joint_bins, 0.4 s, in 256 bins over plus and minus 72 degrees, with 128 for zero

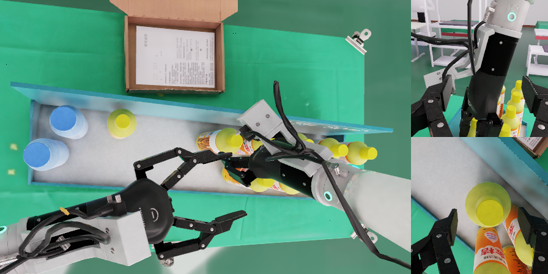R joints 126 -72 -105 84 -93 -60 120, 464 -60 234, 21 17 -96, 60 -80 -1, 65. L joints -72 43 46 -53 26 80 18, 412 22 447, 22 -98 0, -98 -22 0, 75. Camera 464 180 889, 2 -26 -96, -3 -96 26

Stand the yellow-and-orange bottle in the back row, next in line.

128 128 129 127 129 127 127 154 128 128 128 128 128 128 128 180
